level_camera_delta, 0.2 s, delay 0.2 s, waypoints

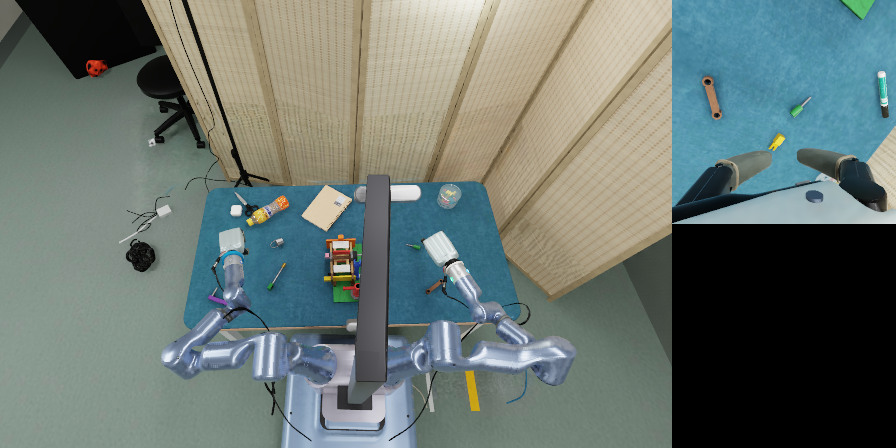R 324 1146 539, -3 95 32, -51 -29 81, 20, tips -6 74 132, -4 119 139, -12 86 85, -30 86 81, -49 91 78. L -350 1159 572, 17 96 24, -36 -17 92, 23, tips -8 71 134, -6 119 141, 5 86 85, 23 87 81, 41 93 78. Camera 1403, -1 87 49, 100 1 0

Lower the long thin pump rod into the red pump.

R519486484501496491505t500501500i500499500r500500500l500500500 L507544493492476489504i500498499m500500500
